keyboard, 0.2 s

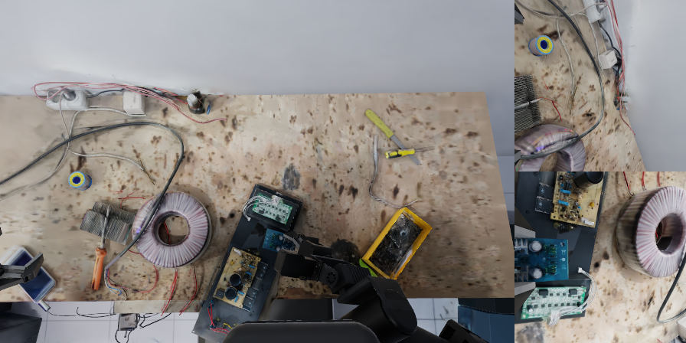R 74 880 29, -49 80 34, 28 -22 93, 43. L -496 769 42, 40 58 70, 87 0 -50, 107. Camera 1026, 0 97 24, 100 0 0

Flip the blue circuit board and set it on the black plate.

R> a6 f17 w2 k3 e1 x16
